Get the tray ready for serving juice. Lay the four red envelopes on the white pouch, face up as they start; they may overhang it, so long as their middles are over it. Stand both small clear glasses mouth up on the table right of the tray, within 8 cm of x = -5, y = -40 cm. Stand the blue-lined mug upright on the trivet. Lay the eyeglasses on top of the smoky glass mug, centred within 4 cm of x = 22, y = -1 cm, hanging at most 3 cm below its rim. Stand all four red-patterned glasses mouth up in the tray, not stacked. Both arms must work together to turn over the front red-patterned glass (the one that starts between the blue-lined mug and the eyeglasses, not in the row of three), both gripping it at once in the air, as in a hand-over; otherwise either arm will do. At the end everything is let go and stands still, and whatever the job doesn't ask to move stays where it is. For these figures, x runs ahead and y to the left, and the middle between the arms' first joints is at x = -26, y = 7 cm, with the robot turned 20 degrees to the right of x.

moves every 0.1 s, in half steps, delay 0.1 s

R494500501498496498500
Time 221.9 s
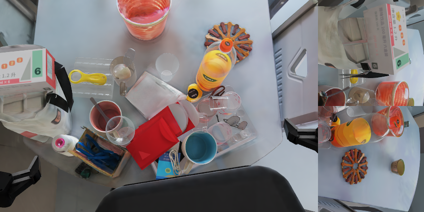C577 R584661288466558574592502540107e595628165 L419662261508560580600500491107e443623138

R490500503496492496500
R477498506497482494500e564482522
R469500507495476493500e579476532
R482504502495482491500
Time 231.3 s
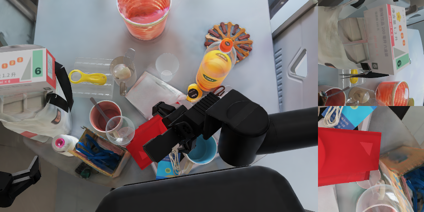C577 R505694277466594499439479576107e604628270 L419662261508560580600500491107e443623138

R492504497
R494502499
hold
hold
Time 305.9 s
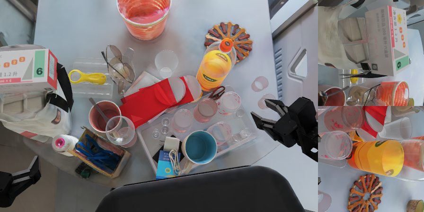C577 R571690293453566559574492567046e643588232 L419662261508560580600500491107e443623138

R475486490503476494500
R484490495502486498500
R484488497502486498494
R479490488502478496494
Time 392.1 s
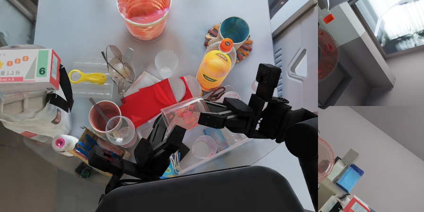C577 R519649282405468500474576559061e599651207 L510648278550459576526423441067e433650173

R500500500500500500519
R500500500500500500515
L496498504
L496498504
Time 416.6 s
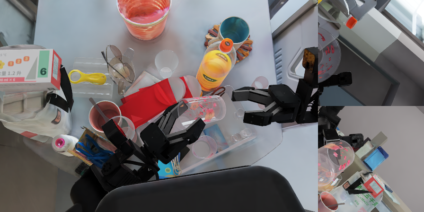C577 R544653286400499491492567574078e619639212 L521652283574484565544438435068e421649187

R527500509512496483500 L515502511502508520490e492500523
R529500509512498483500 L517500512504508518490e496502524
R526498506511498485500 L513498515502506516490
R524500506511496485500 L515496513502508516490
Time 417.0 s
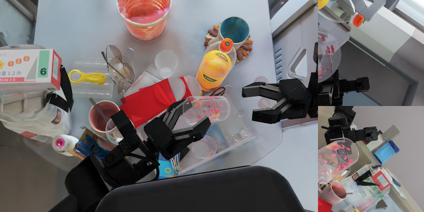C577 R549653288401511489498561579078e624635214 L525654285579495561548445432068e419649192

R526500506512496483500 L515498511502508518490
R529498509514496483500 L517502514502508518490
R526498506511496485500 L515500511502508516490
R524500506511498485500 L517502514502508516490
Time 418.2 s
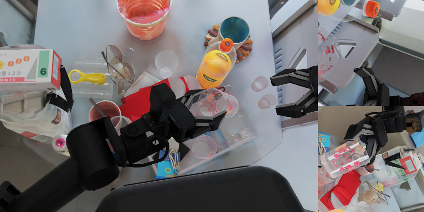C577 R565654292411546490510539592078e633623216 L535661290585526547553466423067e420649213

R524500506509496485500 L520512518502508518490e527504539
R524500506509498485500 L523512516502508516490e528504539
R522498506509498487500 L522510518500506516490
R516498503507498491500 L521514516502506516490
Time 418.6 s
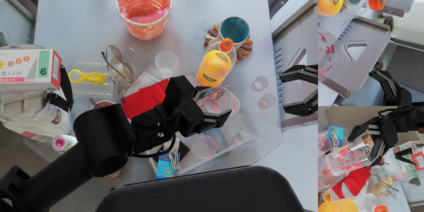C577 R570654294417555492512531594078e635620216 L539665292583537542553473420067e425649221

R512500501507498493500 L523512516502508516490
R510500501505498492500 L523516514500508518490
R508498503505498494500 L523510516502508516490
R504498500 L523512516502508516490
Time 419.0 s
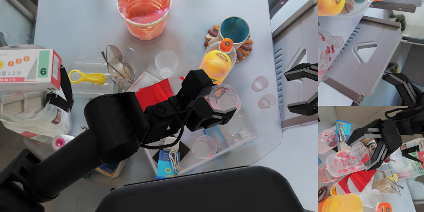C577 R573655295420560494512526596078e636618216 L543669295580548537551480417067e429648230

L523516516502508518490
L523514516502508518490
L523512516502508518490
L520512518502508518490
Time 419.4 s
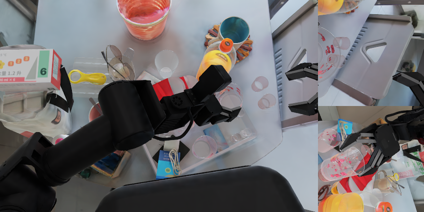C577 R573654295421561494512525596078e636618216 L547673297575558533548486414067e435646238

L523512516502508518490
L523514516502508518490
L523514514502508516490
L521516514501506514490
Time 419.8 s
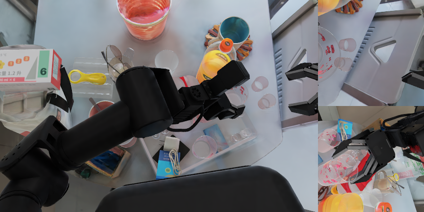C577 R573654295421561494512525596078e636618216 L550677299568567529545493411067e442642247

L519520512501506514490e527472539
L517520512501506514490e525470538
L515520515503506514490
L511512511503504510490
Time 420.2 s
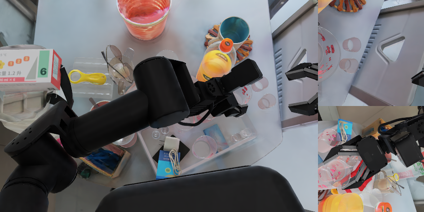C577 R573654295421561494512525596078e636618216 L554681301563573526541497409067e447638253

L508516505501502506490
L504524504
L504530504500502502490
L504530502e503492508
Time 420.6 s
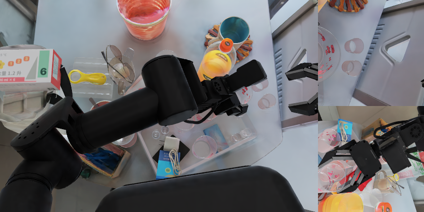C577 R573654295421561494512525596078e636618216 L555685302560576526540500408067e450637255

L504530502500500504490
L501530506
L501520506
L502520502
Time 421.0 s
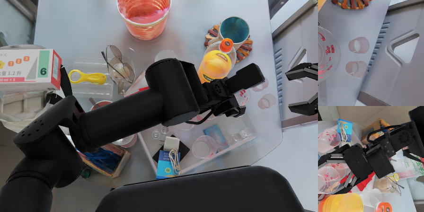C577 R573654295421561494512525596078e636618216 L555691303559577525540500408067e451636255

L502526500
L500530498
L502528498e502498502
L502524500e502496504
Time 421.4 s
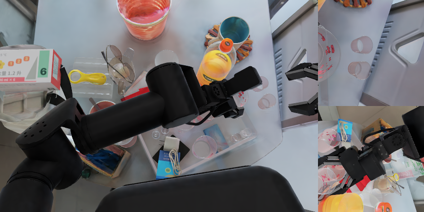C577 R573654295421561494512525596078e636618216 L556696302559577525539500408067e451637255

L498522504
L498518504
L500518502
L500516500
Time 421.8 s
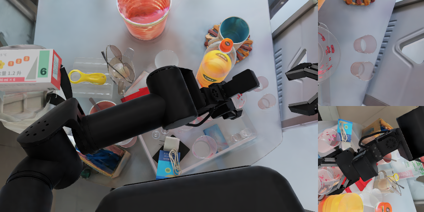C577 R573654295421561494512525596078e636618216 L555700303559577525539500408067e451637255

L502514500
L502512500
L502512500
L502512500
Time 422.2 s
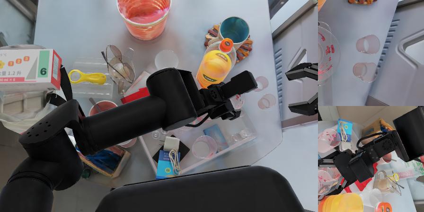C577 R573654295421561494512525596078e636618216 L555703303559577525540500408067e451637254

L502512500
L502510500
L502510500
L504510500
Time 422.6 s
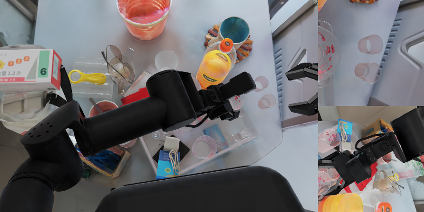C577 R573654295421561494512525596078e636618216 L555705303559577525540500408067e452638254

L504510498
L502510498e503494506
L502506500e501492508
L497506506
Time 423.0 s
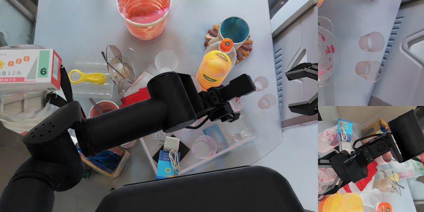C577 R573654295421561494512525596078e636618216 L556707302559577525539499408067e452638254

L499508506
L500508502
L502504500
hold
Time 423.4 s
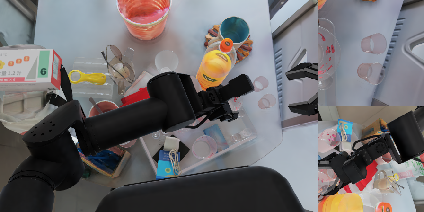C577 R573654295421561494512525596078e636618216 L555708303559577525540500408067e452637254

hold
hold
L502500500502502500514
L502500500502502500514
L500500500500500500511
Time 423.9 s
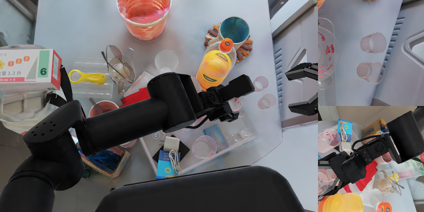C577 R573654295421561494512525596078e636618216 L555708303559577525539500408073e452637254

hold
hold
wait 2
L494492499
L488486497
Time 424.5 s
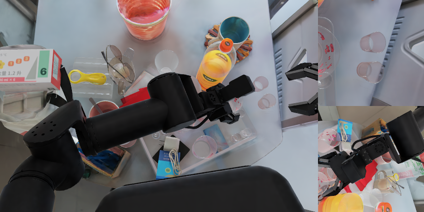C577 R573654295421561494512525596078e636618216 L555708302559577525539500408079e452637254

L484480497
L480478496
L480476494
L480476494
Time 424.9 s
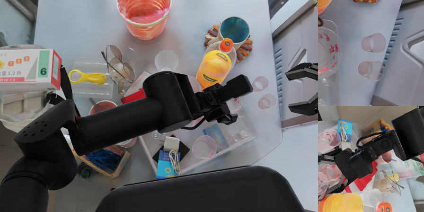C577 R573654295421561494512525596078e636618216 L553704301559577525539500408079e449637254

L488484497
L488484497
L487480491
L483476490
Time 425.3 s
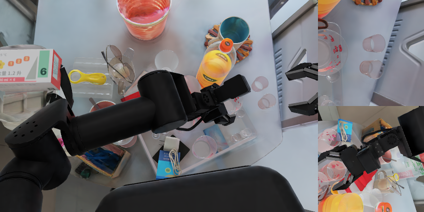C577 R573654295421561494512525596078e636618216 L550700300559577525539500408079e445636254

L483476490
L483476492
L487476493
L487476491500500500505
